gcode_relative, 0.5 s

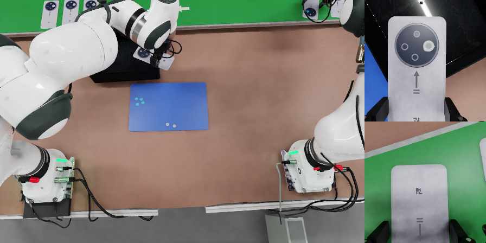R 745 -685 53, 20 -6 -98, -26 -96 0, 80. L 413 64 130, 4 13 -99, 89 -45 -2, 73. Camera -158 -8 1029, 31 -1 -95, -4 -100 0

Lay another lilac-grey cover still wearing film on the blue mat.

T1 G91 G1 X-0.4 Y0.3 Z0.1 A-0.2 B-0.1 C0.0 S60.2
T2 G91 G1 X47.0 Y36.8 Z0.6 A0.0 B0.0 C-9.3 S60.0
